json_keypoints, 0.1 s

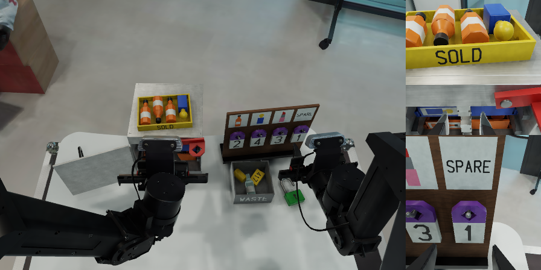R 391 -271 120, 97 8 -25, 8 -100 0, 45. L 350 48 179, 96 -5 -29, -5 -100 2, 26. Camera -28 -5 780, 57 -3 -82, -4 -100 1
{"right": {"points": [275.6, -280.2, 149.2, 388.8, -238.0, 119.6, 394.2, -303.2, 119.6]}, "left": {"points": [235.6, 54.1, 214.0, 349.3, 25.2, 179.9, 351.4, 70.8, 179.0]}}

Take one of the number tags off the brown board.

{"right": {"points": [277.2, -282.5, 146.0, 389.9, -240.4, 114.5, 395.3, -305.8, 114.6]}, "left": {"points": [234.1, 54.9, 209.6, 347.4, 27.7, 173.0, 349.2, 73.2, 173.0]}}
